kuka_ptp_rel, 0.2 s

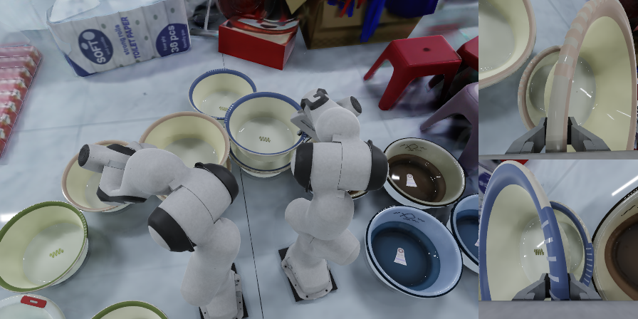R joints -59 -10 34 -145 52 128 17, 438 -307 247, 31 45 -84, -48 -69 -55, 8. L joints 52 -10 -20 -139 -40 115 80, 414 330 277, 18 -52 -83, 28 -78 55, 8. Camera -264 163 1293, 52 -15 -84, -27 -96 0

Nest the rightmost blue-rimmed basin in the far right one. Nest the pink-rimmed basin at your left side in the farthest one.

R: PTP_REL {A1 1.04, A2 5.84, A3 0.72, A4 -0.95, A5 0.38, A6 7.26, A7 -2.22}
R: GRIP(0.0)
L: PTP_REL {A1 -0.95, A2 4.00, A3 -0.65, A4 -1.73, A5 0.32, A6 6.05, A7 1.91}
L: GRIP(0.0)
